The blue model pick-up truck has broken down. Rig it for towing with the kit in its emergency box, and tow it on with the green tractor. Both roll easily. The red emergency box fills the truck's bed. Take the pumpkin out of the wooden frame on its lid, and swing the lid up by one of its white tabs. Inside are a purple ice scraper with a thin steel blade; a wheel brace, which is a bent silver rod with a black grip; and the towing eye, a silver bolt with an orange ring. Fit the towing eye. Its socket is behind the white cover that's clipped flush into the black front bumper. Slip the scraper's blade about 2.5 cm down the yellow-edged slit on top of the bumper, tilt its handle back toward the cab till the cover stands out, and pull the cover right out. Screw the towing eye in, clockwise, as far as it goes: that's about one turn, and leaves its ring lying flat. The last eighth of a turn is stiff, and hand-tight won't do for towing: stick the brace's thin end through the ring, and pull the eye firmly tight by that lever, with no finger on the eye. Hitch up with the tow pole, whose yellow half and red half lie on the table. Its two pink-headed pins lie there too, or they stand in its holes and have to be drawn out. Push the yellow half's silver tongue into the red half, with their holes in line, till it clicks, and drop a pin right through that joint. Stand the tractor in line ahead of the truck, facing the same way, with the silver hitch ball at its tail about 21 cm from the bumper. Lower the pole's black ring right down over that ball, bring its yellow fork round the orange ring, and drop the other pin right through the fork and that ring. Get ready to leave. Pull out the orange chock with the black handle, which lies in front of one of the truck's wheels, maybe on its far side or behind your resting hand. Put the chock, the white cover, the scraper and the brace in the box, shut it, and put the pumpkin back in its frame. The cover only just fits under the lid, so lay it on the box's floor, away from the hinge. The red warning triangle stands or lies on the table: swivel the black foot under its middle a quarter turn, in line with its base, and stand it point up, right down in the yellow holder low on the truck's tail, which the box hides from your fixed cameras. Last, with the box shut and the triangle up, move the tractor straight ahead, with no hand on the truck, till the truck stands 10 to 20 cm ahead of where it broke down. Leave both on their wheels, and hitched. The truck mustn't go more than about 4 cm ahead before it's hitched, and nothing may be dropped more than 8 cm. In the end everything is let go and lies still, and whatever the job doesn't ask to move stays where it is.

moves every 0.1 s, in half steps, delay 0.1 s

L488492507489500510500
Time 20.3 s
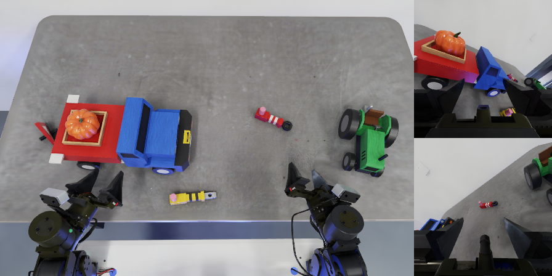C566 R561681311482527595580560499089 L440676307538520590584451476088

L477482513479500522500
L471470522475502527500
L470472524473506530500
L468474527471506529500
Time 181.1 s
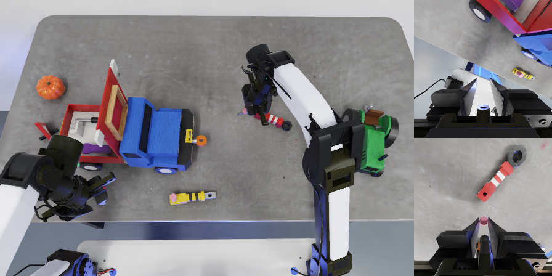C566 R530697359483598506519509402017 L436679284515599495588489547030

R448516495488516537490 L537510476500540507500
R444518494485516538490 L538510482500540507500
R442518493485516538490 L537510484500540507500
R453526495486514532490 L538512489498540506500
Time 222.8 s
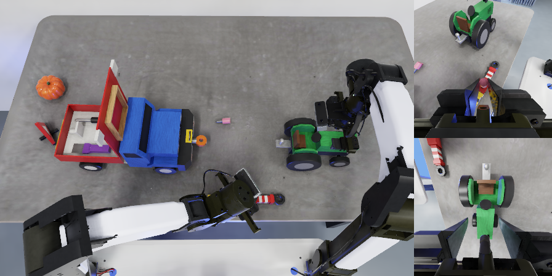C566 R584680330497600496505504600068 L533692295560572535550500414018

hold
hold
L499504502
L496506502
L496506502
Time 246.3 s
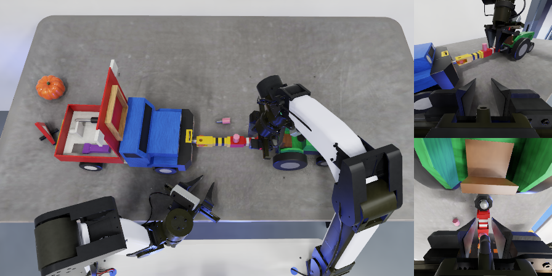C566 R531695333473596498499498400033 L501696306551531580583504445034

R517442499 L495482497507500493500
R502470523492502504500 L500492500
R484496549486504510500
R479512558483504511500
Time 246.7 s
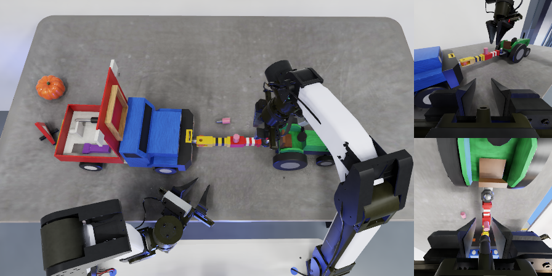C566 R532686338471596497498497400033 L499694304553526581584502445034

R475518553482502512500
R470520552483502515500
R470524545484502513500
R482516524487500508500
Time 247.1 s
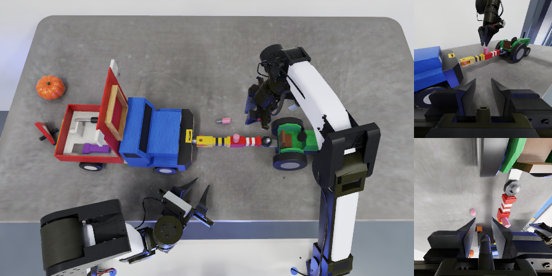C566 R528689349464593490496488401033 L499694304553526581583503445034

R485514516491500506500
R483516518493500503500
R482520520493500503500
R486518515493500503500
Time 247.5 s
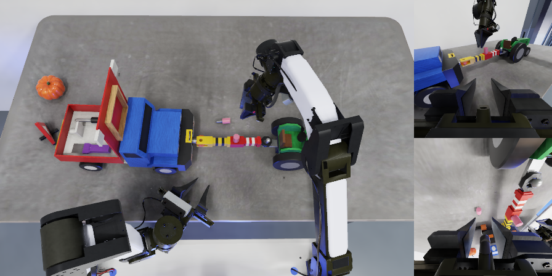C566 R524692355460590486496483402033 L499694304553526581583503445034

R486514510493500503500
R488512507
R489512505
R488512507494502501500
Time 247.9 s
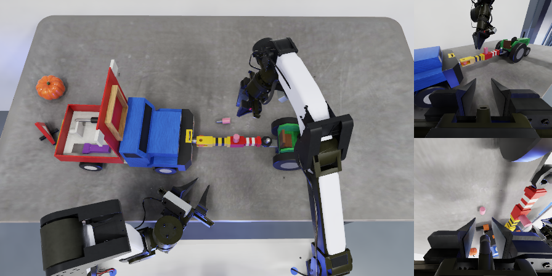C566 R522694358459590484497481402033 L499694304553526581583503445034

R488512507494502501500
R491512503494502501500
R494510498
R497506498
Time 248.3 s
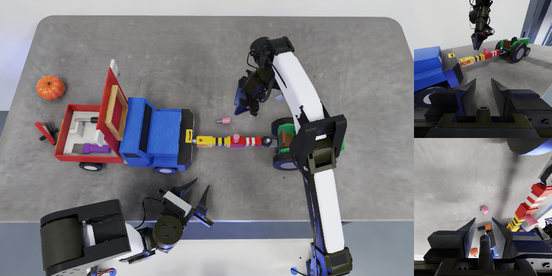C566 R521696360458589484496480402033 L499694304553526581583503445034

R498506496
R498506496
R497506498
R498504499
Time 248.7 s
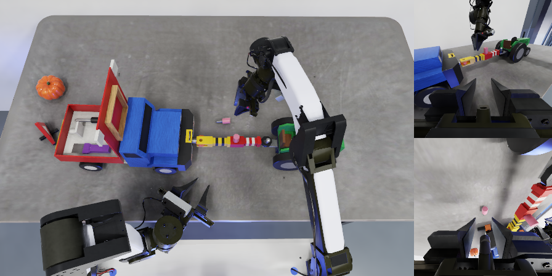C566 R521696360458589483496479402033 L499694304553526581583503445034

R498504499
hold
hold
hold
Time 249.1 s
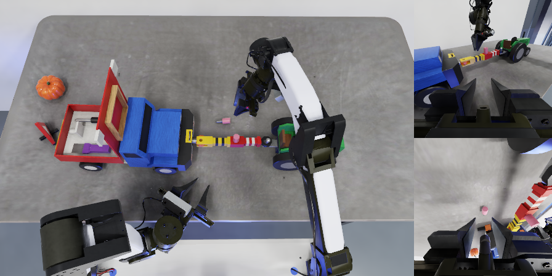C566 R520696360458589483496479402033 L499694304553526581583503445034

hold
R488522492498504499500
R477542485498508499500
R471544490502508501500
R474534500506506502500
R481530504506504502494
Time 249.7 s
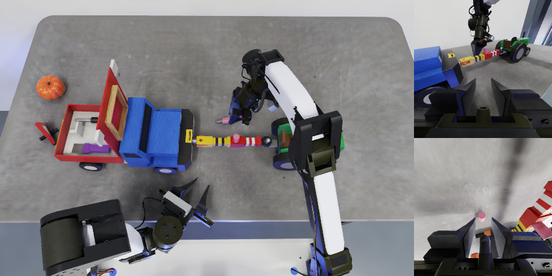C566 R517705356458589481492476403033 L499694304553526581583503445034

R482528502504502501494
R488514504
R496508502
R500508500501500498473
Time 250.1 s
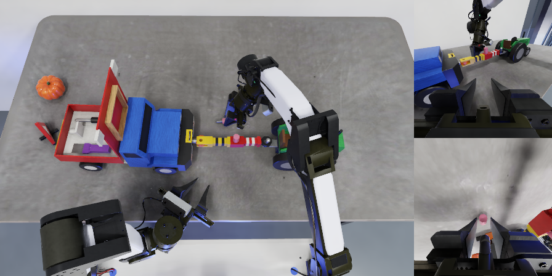C566 R514708356456588483491477403028 L499694304553526581583503445034

R503508499501500498473
R503506499499500497484
R503506499501500496484
R504506498501500496484
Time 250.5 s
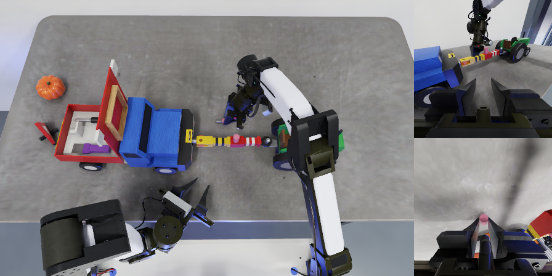C566 R513708356456588484491478403017 L499694304553526581583503445034

R504470501
R504434501
R501442498
R498472496
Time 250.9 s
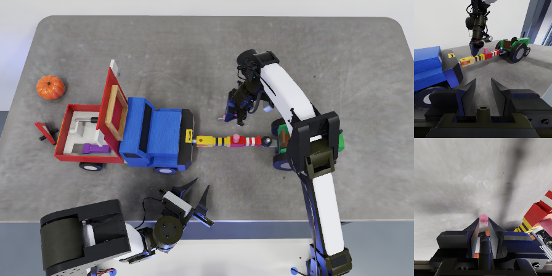C566 R514703357459590484491478403017 L499694304553526581583503445034

R497490498
R497490501
R497490501
R496490502
R497490501
R497490501
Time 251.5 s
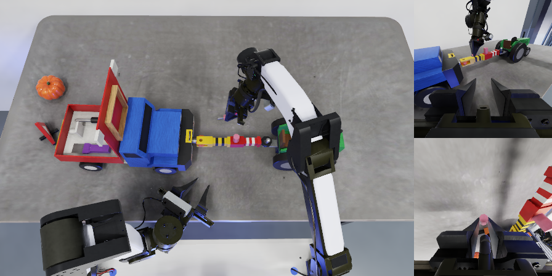C566 R514702356459590483491478403017 L499694304553526581583503445034

R499494502
hold
hold
hold
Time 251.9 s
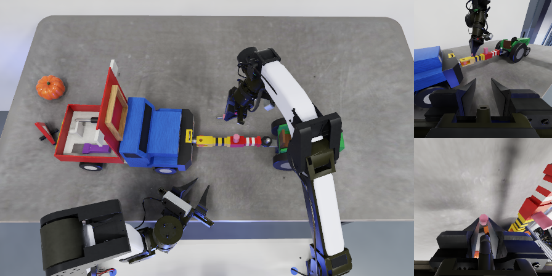C566 R514701356458589484491478403017 L499694304553526581583503445034

R498492496511486498490
R496486492520474494490
R492486490527468491490
R489488491528466490490
R493490493528466490490
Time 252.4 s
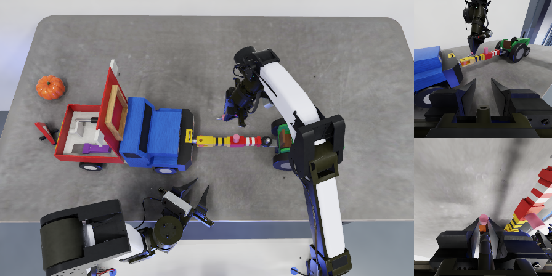C566 R513698354462592488504489401017 L499694304553526581583503445034

R496488492529466488490
R497488493529466488490
R494486494529466488490
R493484493530466486490
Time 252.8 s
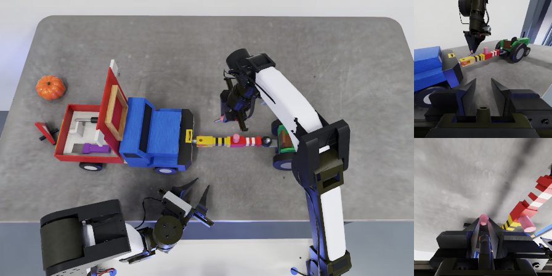C566 R512695351469595495522502403017 L499694304553526581583503445034

R494484491530466486490
R492482490530466486490
R494482491532466488490
R491482492532466488490
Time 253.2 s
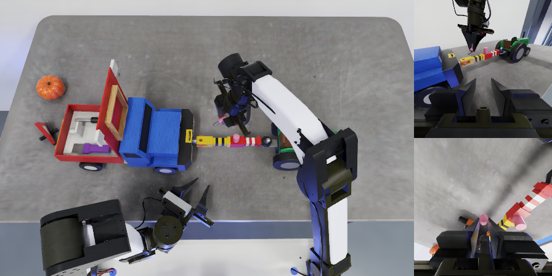C566 R510691348476597507545517413017 L499694304553526581583503445034

R489480491532466488490
R489480491532466488490
R489480491532466488490
R488482492534468489490
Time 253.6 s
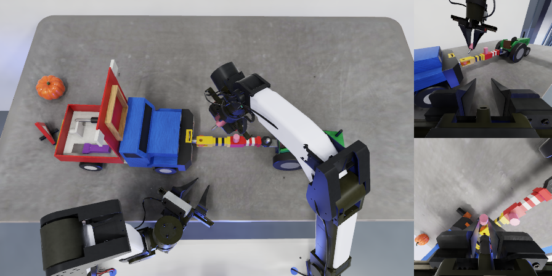C566 R508688344480596519564528428017 L499694304553526581583503445034

R488482492533468490490
R487482494533466490490
R486482496533466490490
R486484496531466489490
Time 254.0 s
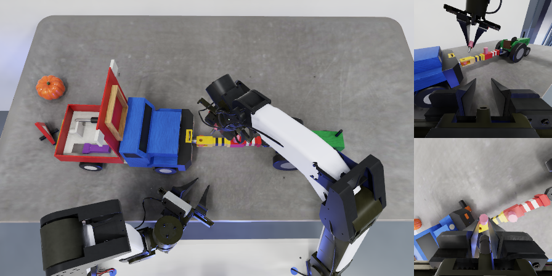C566 R506685340480593531579535449017 L499694304553526581583503445034

R486484496531466489490
R488484497533464490490
R488484497533464490490
R487484498533466490490
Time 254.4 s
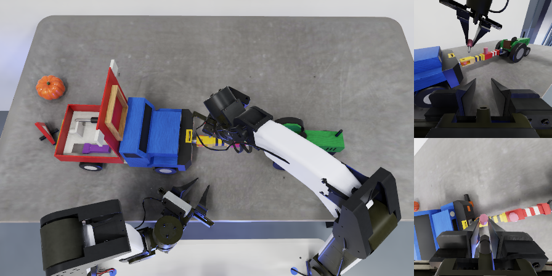C566 R504683337477588541589536474017 L499694304553526581583503445034

R487484498533466490490
R487486498533466490490
R487484501533466490490
R486484500533464490490
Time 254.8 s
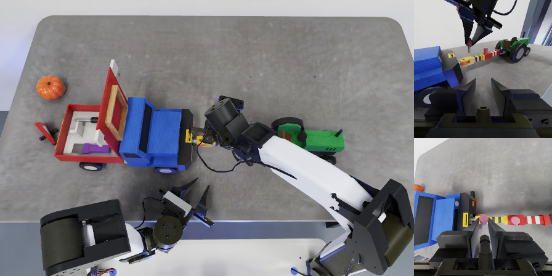C566 R503682334472582549594533500017 L499694304553526581583503445034

R487484498533464490490
R487484498533466490490
R487484501533466490490
R487484501532466492490
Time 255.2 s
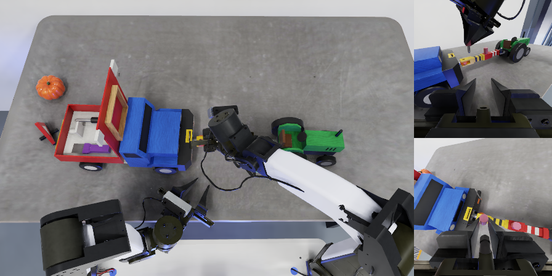C566 R501681332465576555593525526017 L499694304553526581583503445034

R487484498532464492490
R485484497532464492490
R483484496532464492490
R484482495530464494490
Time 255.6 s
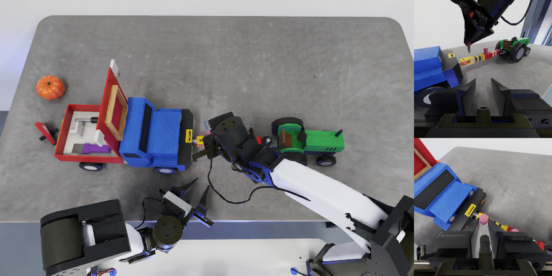C566 R501680331458569559587513548017 L499694304553526581583503445034

R484482495530462494490
R488490500523476498490
R491500503514488500490
R494504506508496503490
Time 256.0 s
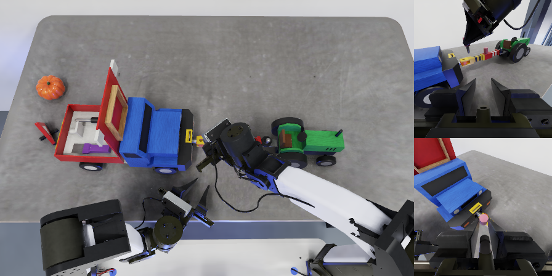C566 R499680329450564558577502564017 L499694304553526581583503445034

R493504507505498503490
R494506506
R494504506
R495500504
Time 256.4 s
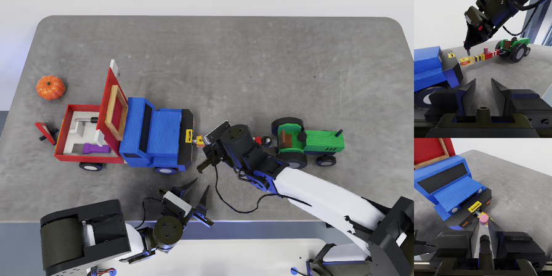C566 R499683330449563558576501565017 L499694304553526581583503445034

R494494506505500503490
R495492504
R495492504
R495492504
R495492504
